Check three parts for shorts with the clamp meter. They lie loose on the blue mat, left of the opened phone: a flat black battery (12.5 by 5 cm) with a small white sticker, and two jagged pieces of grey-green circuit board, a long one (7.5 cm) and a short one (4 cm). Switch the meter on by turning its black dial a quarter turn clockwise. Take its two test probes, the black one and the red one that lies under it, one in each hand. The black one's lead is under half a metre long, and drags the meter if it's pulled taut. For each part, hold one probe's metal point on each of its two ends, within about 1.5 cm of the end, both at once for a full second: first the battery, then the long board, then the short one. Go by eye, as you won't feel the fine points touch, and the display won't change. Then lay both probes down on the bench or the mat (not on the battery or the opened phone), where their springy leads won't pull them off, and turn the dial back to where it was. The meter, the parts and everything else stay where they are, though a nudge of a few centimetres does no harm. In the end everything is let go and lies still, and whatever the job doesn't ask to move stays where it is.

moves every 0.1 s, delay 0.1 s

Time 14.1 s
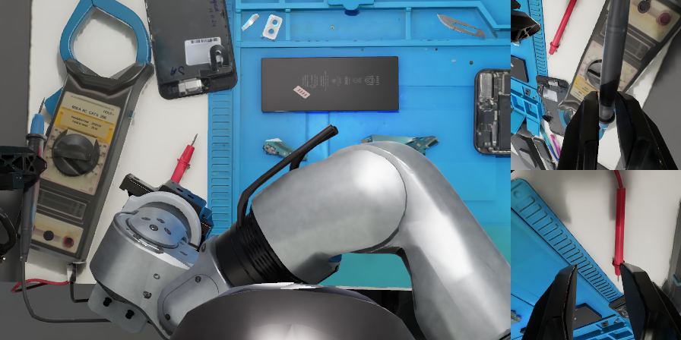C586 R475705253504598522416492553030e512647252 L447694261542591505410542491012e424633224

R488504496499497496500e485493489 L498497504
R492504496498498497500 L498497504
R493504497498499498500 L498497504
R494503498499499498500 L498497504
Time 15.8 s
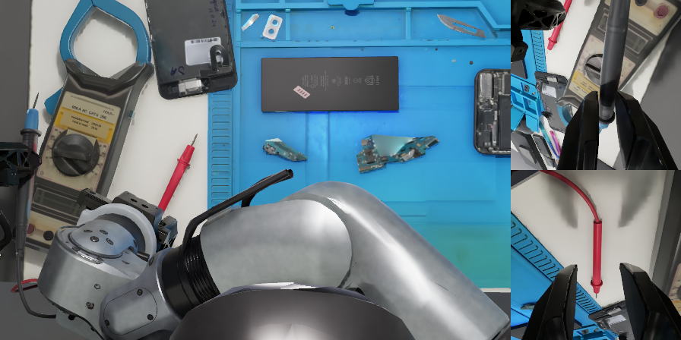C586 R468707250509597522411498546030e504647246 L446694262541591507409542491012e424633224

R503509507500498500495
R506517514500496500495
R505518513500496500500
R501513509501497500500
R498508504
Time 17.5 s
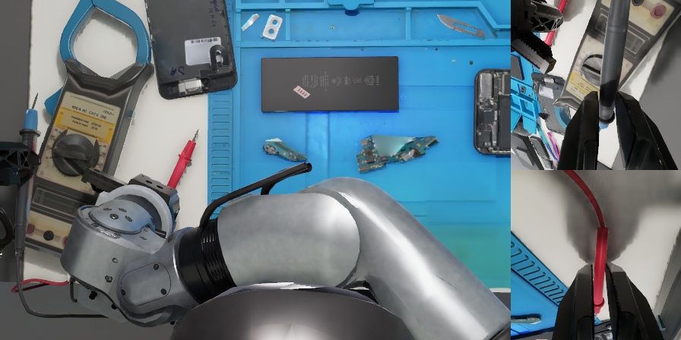C586 R470712255508597522410498544007e508649248 L447695262540592505409540491012e424634225

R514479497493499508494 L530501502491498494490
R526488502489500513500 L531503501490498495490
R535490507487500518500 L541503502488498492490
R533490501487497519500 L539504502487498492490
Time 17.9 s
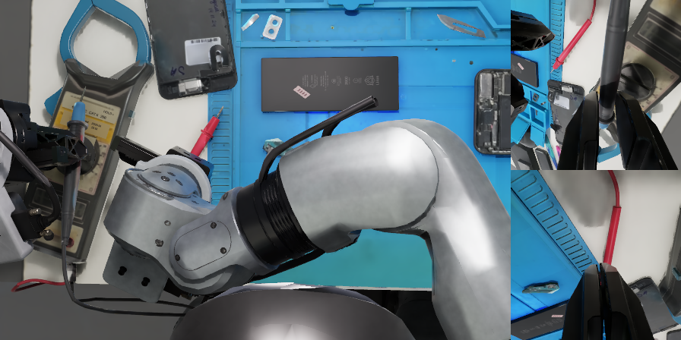C586 R479706259500599515412492547000e518645256 L457695264544590497411543486012e424640230

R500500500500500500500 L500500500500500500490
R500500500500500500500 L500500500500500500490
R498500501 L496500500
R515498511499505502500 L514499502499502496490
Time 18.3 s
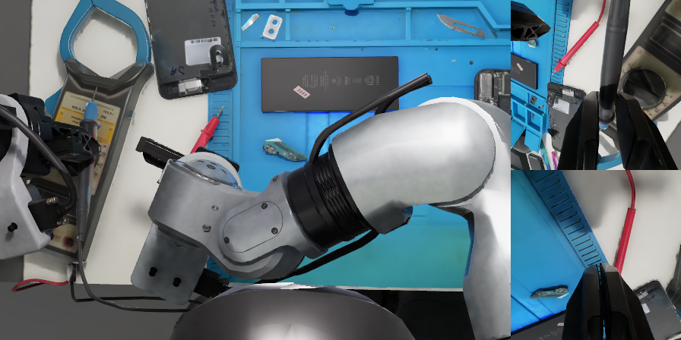C586 R483706260493599511413489548000e525645259 L460696265545589495411543483012e424642232

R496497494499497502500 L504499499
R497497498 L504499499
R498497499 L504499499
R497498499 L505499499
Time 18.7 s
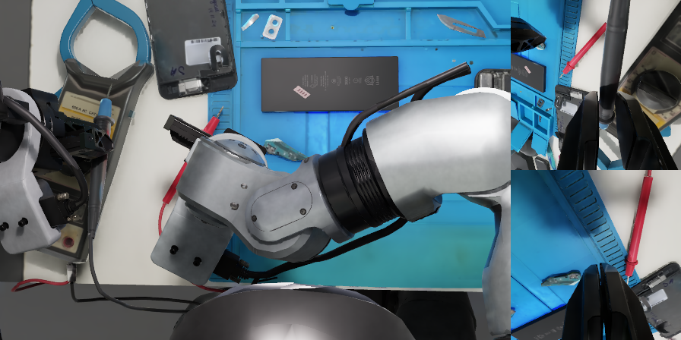C586 R485706260493599510414489549000e530645260 L461696265546589494412544483012e425643233

R498498499 L504499499
R498498500 L502499499
R499498500
hold
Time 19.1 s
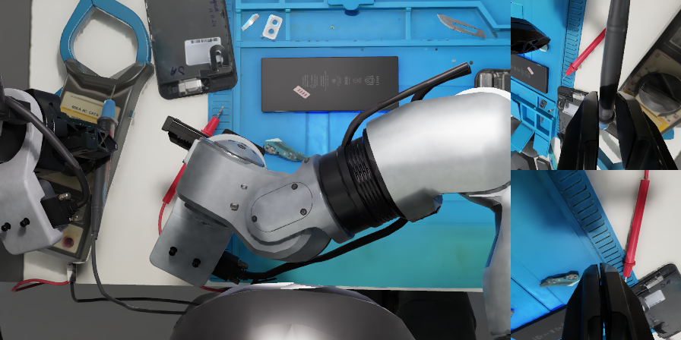C586 R485705260492599510413488549000e530645260 L462696265547588493412545483012e425643233

hold
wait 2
R492501500505501495514 L492497502500501499490
R484501501509502490512 L484493504500502498490
R484502503511504488521 L477498505500502498490
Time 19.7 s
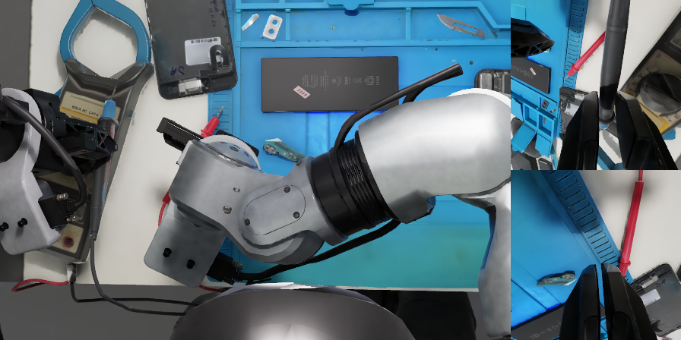C586 R484705260492599511413488548003e529645260 L462696265548588493413546484012e425643233

R492503507509506489513 L476503503499502498490
R496503507507505491508 L478506502
R496502505505504493500 L479506501499502501490
R497502504504503494500 L480510496497502502490
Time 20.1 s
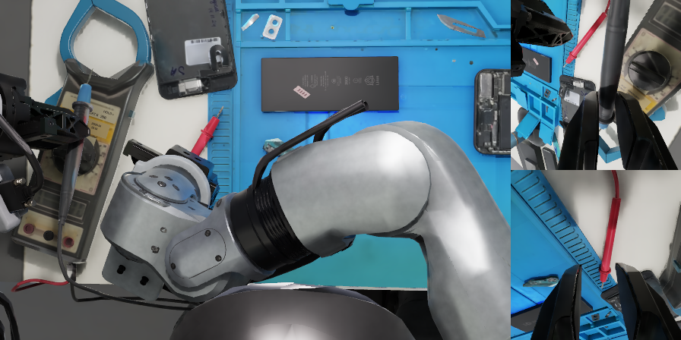C586 R477705260505598522413494548023e515644255 L456694268553584493416552487012e426644237

R499502503503502496500 L483512493496501503490
R500504503503501497507 L488509494497500503490
R500506503503502497507 L494505497
R499507502503501496500 L496503499
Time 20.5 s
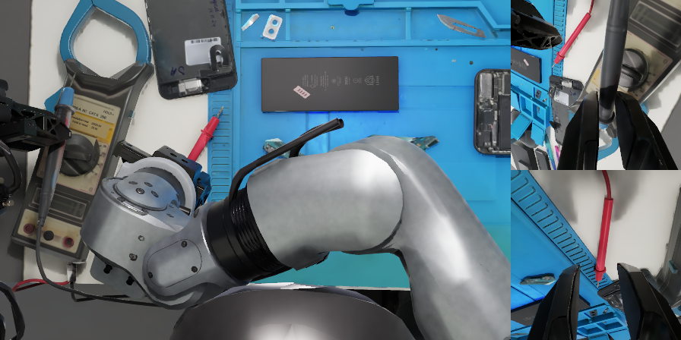C586 R475706260509597525413495549027e511644253 L452696267553584491415552487012e427642239

R498507503503502496500 L497503499
R499507503503501496500 L497503499e501493502
R500505504503501497500 L498502499e501492502
R502504504502501498500e495498496 L498503498
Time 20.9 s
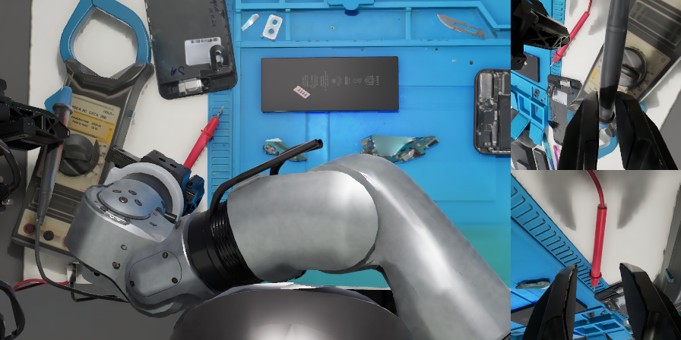C586 R474707260512595527413497550030e508645250 L452696268552585492415551487012e427641239

R503503503e497497498 L499504495
R503503501
R503503501 L501497503
R502502501 L501498502
